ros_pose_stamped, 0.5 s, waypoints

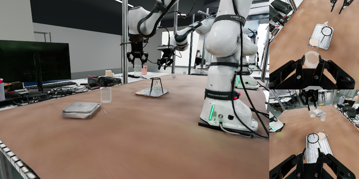R 500 118 199, -2 69 -73, 100 -4 -6, 47. L 513 432 233, 19 -35 -92, -90 -43 -2, 54. Camera -121 1322 310, 58 -78 -21, -80 -60 0
right_pose: {position: {x: 0.4996, y: 0.1175, z: 0.1987}, orientation: {x: -0.677, y: -0.636, z: -0.245, w: 0.278}}
right_gripper: {position: 0.0470}
left_pose: {position: {x: 0.5127, y: 0.4320, z: 0.2326}, orientation: {x: 0.827, y: -0.525, z: 0.177, w: 0.102}}
left_gripper: {position: 0.0538}

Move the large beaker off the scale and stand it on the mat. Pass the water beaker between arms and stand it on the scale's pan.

right_pose: {position: {x: 0.5143, y: 0.1032, z: 0.1872}, orientation: {x: -0.782, y: -0.587, z: -0.160, w: 0.137}}
right_gripper: {position: 0.0478}
left_pose: {position: {x: 0.5446, y: 0.5895, z: 0.2005}, orientation: {x: 0.870, y: -0.442, z: 0.195, w: 0.098}}
left_gripper: {position: 0.0136}
